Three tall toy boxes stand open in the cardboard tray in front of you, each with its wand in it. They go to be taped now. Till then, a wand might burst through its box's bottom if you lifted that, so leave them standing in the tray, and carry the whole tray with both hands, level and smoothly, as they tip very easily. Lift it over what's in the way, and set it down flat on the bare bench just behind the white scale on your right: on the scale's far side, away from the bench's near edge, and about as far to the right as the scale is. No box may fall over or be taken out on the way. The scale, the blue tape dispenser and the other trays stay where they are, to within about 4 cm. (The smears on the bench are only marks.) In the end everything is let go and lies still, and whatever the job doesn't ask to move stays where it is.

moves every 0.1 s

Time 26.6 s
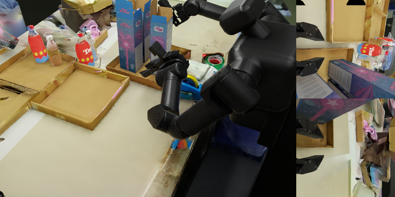C542 R507726657438568539549495587049e616672585 L495727556440565546549484586049e523702439

done
